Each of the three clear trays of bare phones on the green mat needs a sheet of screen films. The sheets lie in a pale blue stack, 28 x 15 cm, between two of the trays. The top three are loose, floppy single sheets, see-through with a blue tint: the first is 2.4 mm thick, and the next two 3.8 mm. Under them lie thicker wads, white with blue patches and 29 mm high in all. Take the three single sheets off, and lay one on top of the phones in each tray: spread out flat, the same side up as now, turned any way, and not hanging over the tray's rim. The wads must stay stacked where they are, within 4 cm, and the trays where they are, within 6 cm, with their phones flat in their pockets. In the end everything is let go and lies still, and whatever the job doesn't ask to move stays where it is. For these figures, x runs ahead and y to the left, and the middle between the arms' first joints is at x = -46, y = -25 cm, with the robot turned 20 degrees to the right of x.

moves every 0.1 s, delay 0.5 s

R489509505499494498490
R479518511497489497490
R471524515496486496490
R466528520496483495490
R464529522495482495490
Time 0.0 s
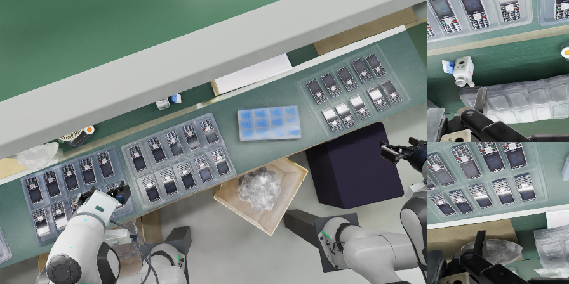C582 R635716283494587549401503484088e640678132 L408720246492588547402500482088e449679102

R466527521496482495490
R466527521496482495489
R466526522496482495490
R468524521496482495490
R467524522495482495490
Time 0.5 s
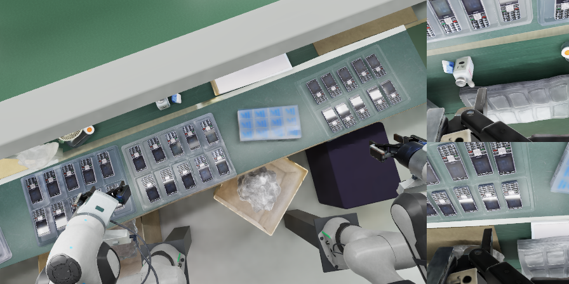C582 R626724286491589544405506469068e643673137 L408720246492588547402500482088e449679102

R466524523495482495490
R468522524495482496490
R467523525495482496490
R466525525495482496490
R466524524495483497491
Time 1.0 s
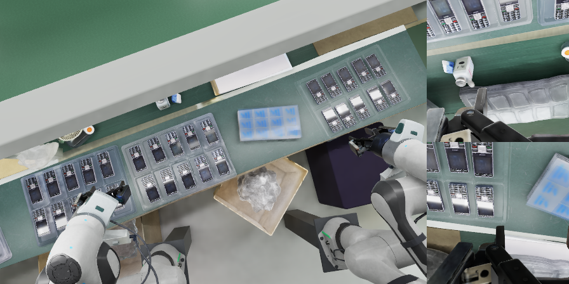C582 R613735291489592537415510449058e646664151 L408720246492588547402500482088e449679102

R465525524495482497490
R464525525495482497490
R465523524495483497490
R464525525495483497489
R463526525495482497490
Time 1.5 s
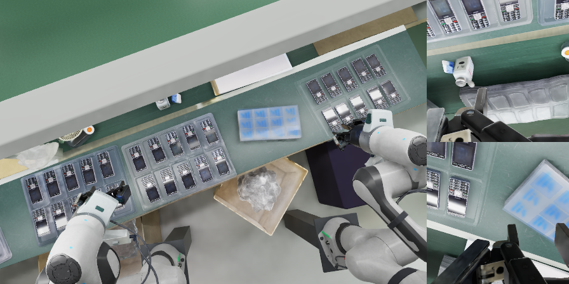C582 R601745297489595528429512431038e644656168 L408720246492588547402500482088e449679102

R464525525495483497490
R464526525495483497490
R463526526495483497490
R465525525496483497490
R464526525496483496492
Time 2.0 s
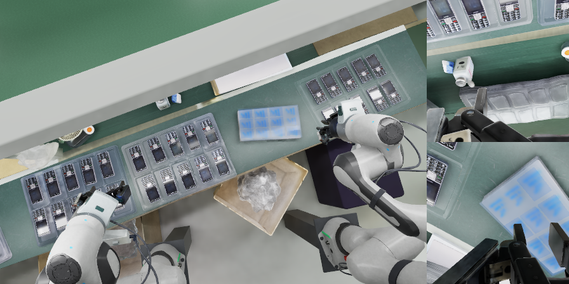C582 R589755303489597520447511416018e638652186 L408720246492588547402500482088e449679102

R463527524495483496492
R464525523495483497492
R463526522494483497500
R463526521494483496500
R464524519494484496500
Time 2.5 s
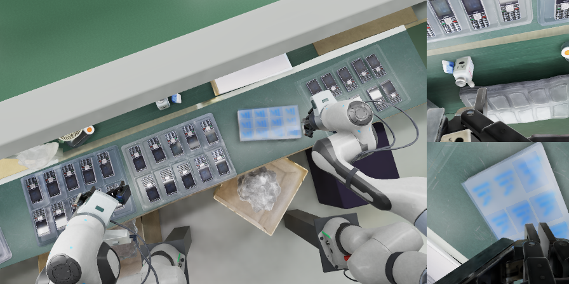C582 R577766310492599512467509406008e627652203 L408720246492588547402500482088e449679102

R471517515495488498500
R475514513495490499500
R479510511496491499500
R481508509496492499500
R482507507496493499500
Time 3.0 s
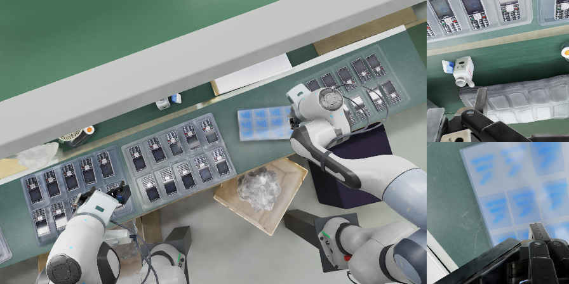C582 R566776316497600506489506401000e616656216 L408720246492588547402500482088e449679102

R483506506497494500500
R485505505497494500500
R486504504497495500500
R487504504497495500500
R487504504497495500500
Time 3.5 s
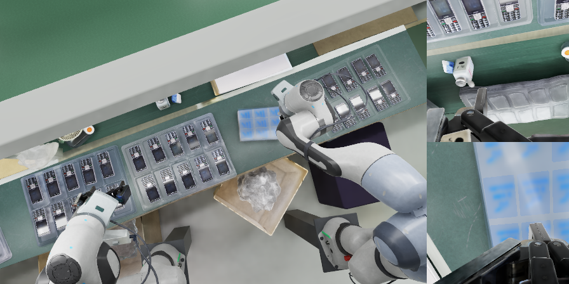C582 R559782320500600502500502400000e609661224 L408720246492588547402500482088e449679102

R489503503497496500500
R491501502498497501500
R493500501
R494498500
R495497500
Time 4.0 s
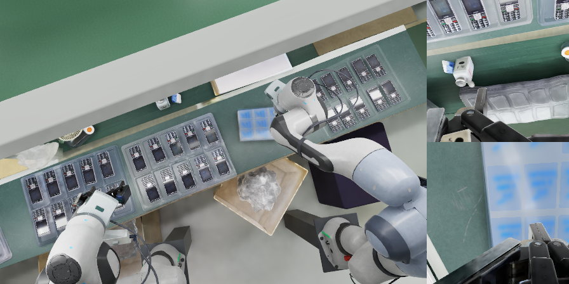C582 R556785322501600501505501400000e606663227 L408720246492588547402500482088e449679102

R495497500
R495498500
R497499500
hold
hold
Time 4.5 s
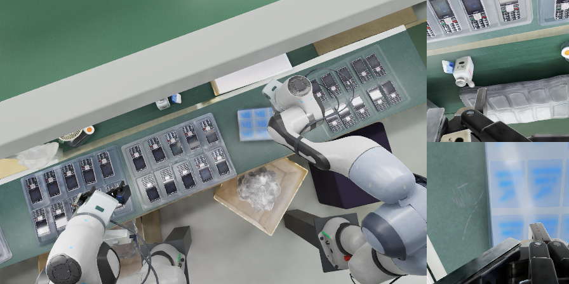C582 R555785322502600500507500400000e605664229 L408720246492588547402500482088e449679102

hold
hold
hold
hold
hold
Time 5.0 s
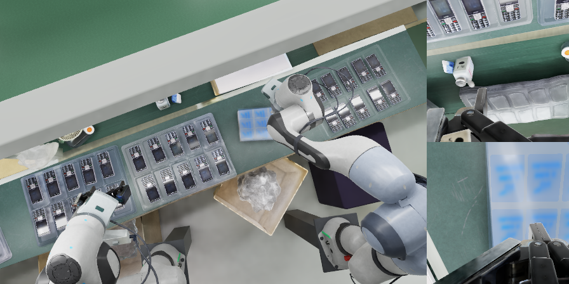C582 R554785322500600499508499400000e605665229 L408720246492588547402500482088e449679102

R499509511
R498519523
R497526531
R496533538
R495536540
R493534538
R493525529
R494522522
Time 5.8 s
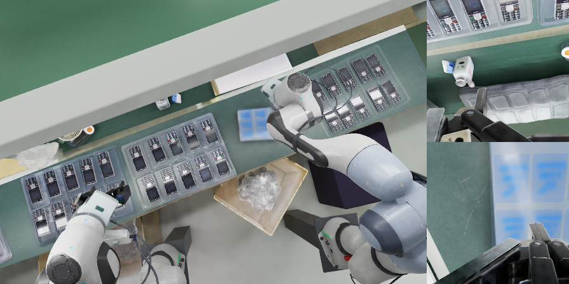C582 R554788326500600499508499400000e603667232 L408720246492588547402500482088e449679102

R495518516
R496516512
R496513510
R497512508
R497511506
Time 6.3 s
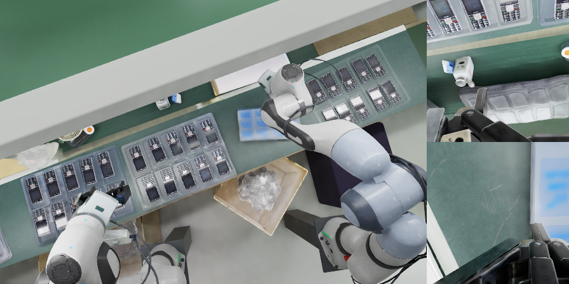C582 R553800337501600498508497400000e598677242 L408720246492588547402500482088e449679102

R498510505
R498510504
R498510504
R498510504
R498507504
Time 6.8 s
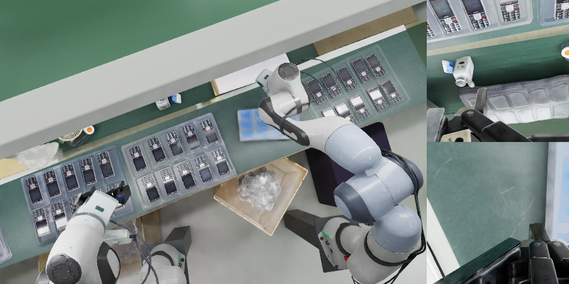C582 R552805339501600497508497400000e597681245 L408720246492588547402500482088e449679102

R498504504
R498502504
R498500504
R499500503
hold
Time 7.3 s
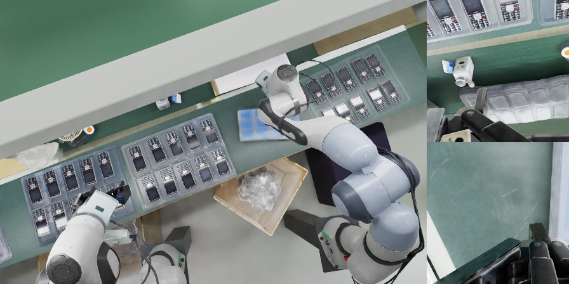C582 R552808339502600497508497400000e596683246 L408720246492588547402500482088e449679102

hold
hold
hold
hold
hold
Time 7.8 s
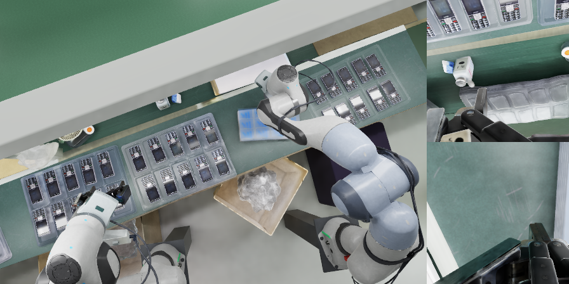C582 R552809340500600499508499400000e596683247 L408720246492588547402500482088e449679102

hold
R501500493
R501499486
R502498480
R503496477
R503493479
R504490479
R504488481
R503489480
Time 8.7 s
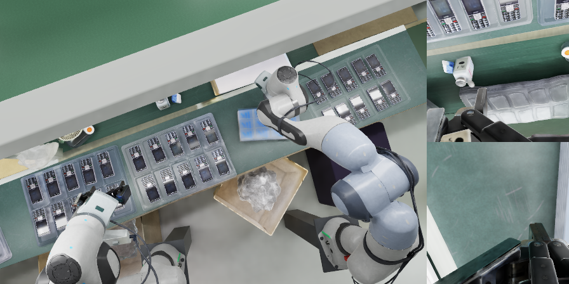C582 R551810339500600499508499400000e596683247 L408720246492588547402500482088e449679102

R503490481
R503491480
R503492479
R503492479
R503493481
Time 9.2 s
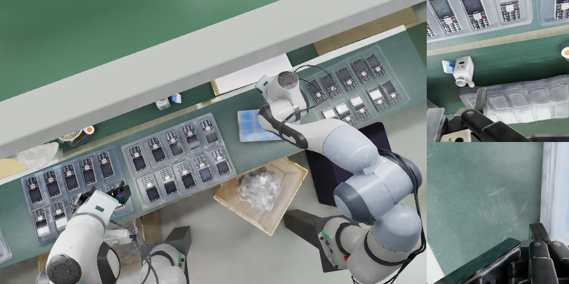C582 R552810335499600499509499400000e597681245 L408720246492588547402500482088e449679102

R503493483
R503494485
R503494487
R503494488
R502495488
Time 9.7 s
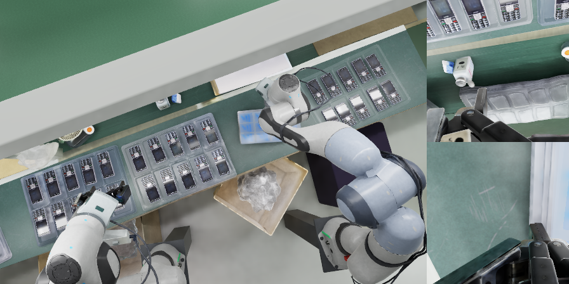C582 R552809332499600500509500400000e598679244 L408720246492588547402500482088e449679102

R502495490
R502495493
R503496497
R504498501
R504499503
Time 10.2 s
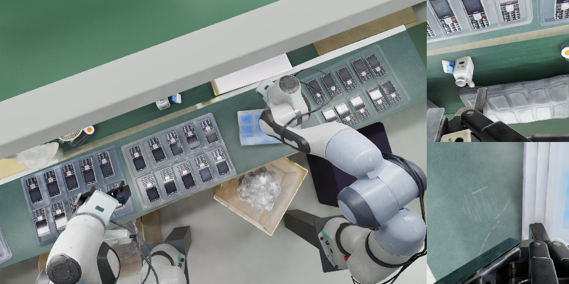C582 R552809330499600499509499400000e598678242 L408720246492588547402500482088e449679102

R503500505
R501500504
R500500503
R499500503
R498500502
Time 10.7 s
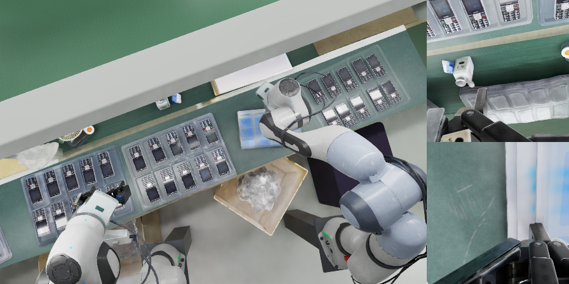C582 R552808328500600499508499400000e598676241 L408720246492588547402500482088e449679102

R498500502
R498500502
R499501502
R499501502
R500502501
